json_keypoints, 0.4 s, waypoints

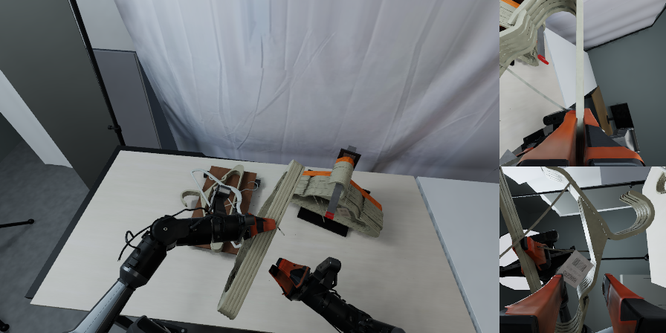R 150 -19 295, 47 86 21, -3 25 -97, 44. L 206 18 403, 29 -93 -21, -27 -30 92, 5. Camera -95 46 946, 66 4 -75, 9 -100 2
{"right": {"points": [93.3, -121.9, 270.0, 150.6, -27.0, 325.9, 148.8, -11.0, 264.4]}, "left": {"points": [171.2, 129.6, 429.1, 202.5, 14.0, 414.7, 209.2, 21.3, 392.0]}}

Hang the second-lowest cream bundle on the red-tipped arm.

{"right": {"points": [78.1, -116.7, 280.5, 125.4, -18.2, 339.3, 119.6, 0.2, 278.8]}, "left": {"points": [145.7, 127.2, 447.7, 167.3, 8.7, 450.5, 173.9, 11.2, 431.8]}}
